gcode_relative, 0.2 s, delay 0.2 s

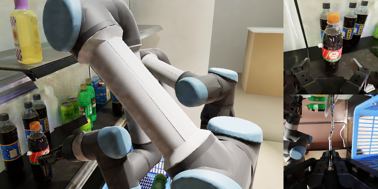R 299 -102 22, -1 99 -11, 0 -11 -99, 6. L 509 226 164, 86 -28 -43, -31 -95 0, 85. Camera 77 765 584, 25 -91 -34, -97 -26 0

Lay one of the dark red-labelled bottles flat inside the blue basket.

T1 G91 G1 X0.0 Y0.0 Z0.0 A0.0 B0.0 C0.0 S0.0
T2 G91 G1 X9.7 Y-3.6 Z-3.7
